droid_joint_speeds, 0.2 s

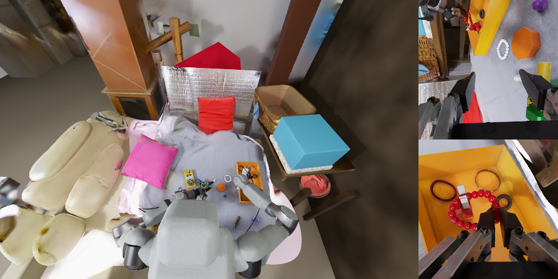R joints -17 43 -38 84 96 -17 65, 613 -391 100, 53 -44 -72, -41 -88 24, 11. L joints 44 -54 26 -99 48 0 14, 482 -61 130, 60 -69 -40, -35 22 -91, 58. Camera -60 -49 1330, 65 2 -76, 5 -100 2

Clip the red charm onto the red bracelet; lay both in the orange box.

[-0.04, 0.28, -0.07, -0.21, -0.10, 0.14, 0.09, 1.00, 0.00, 0.00, 0.00, 0.00, 0.00, 0.00, 0.00, 0.40]
